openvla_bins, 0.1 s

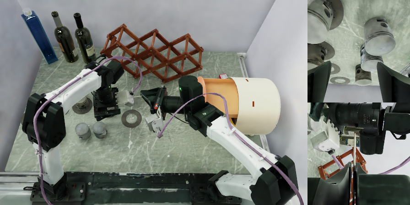R -37 -26 783, -95 -6 31, -19 -67 -72, 2. L -228 36 942, -6 54 84, 19 83 -52, 71. Camera 944, 4 -52 -85

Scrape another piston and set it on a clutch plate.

128 128 128 128 128 128 0 127 134 124 127 144 153 211
